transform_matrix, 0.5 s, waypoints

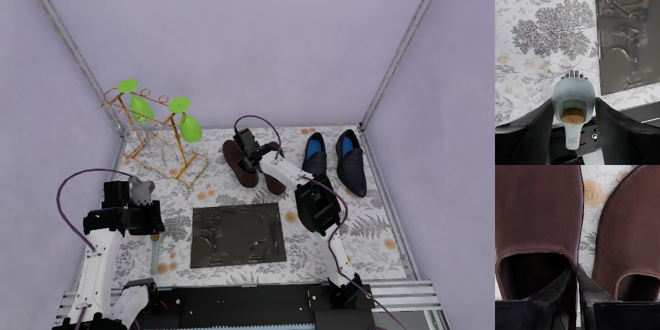R 485 -40 87, 63 5 -78, 31 -93 19, 5. L 199 284 158, 43 -23 -87, -9 -97 21, 43. Camera -123 -7 973, 56 -1 -83, -2 -100 0
right matrix: 0.714 0.314 0.626 0.485 0.362 -0.931 0.053 -0.040 0.599 0.189 -0.778 0.087; gripper: 0.005
left matrix: 0.898 -0.086 0.432 0.199 0.016 -0.974 -0.226 0.284 0.441 0.210 -0.873 0.158; gripper: 0.043

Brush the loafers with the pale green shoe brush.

right matrix: 0.664 0.406 0.628 0.409 0.427 -0.895 0.127 -0.037 0.613 0.184 -0.768 0.093; gripper: 0.000
left matrix: 0.898 -0.086 0.432 0.199 0.015 -0.974 -0.227 0.284 0.441 0.210 -0.873 0.158; gripper: 0.000
